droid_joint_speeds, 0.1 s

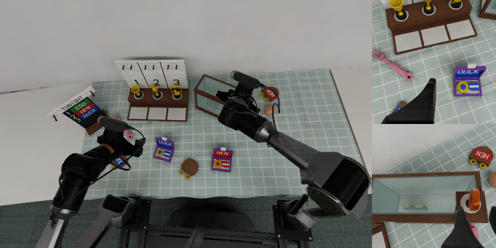R joints 48 96 -79 -43 65 91, 363 -124 228, 61 -24 -76, -46 -88 -9, 35. L joints -13 45 -45 1 54 3, 215 245 242, 59 -17 -79, -30 -95 -2, 76. Camera 0 0 850, 39 10 -91, 2 -100 -9

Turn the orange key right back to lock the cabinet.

[0.00, 0.00, 0.01, 0.00, 0.00, 0.01, 0.66, 0.00, 0.00, 0.00, 0.00, 0.00, 0.00, 0.24]
